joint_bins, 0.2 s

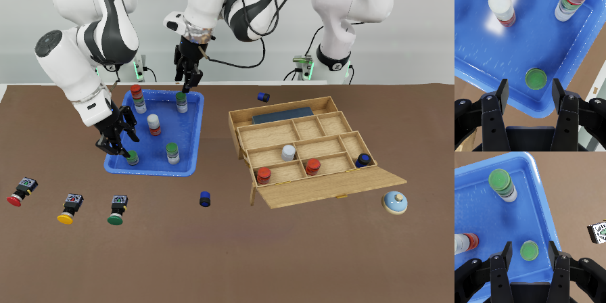R joints 8 -8 2 -145 30 144 -81, 467 -270 83, 9 32 -94, 94 -34 -3, 53. L joints -24 2 -45 -130 3 151 -2, 262 -134 121, 13 -30 -94, -91 -42 1, 53. Camera 1050 -25 873, -58 2 -81, 2 100 1

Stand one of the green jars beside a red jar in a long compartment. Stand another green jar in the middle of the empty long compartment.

128 128 128 128 127 128 128 155 128 128 128 128 128 128 128 153
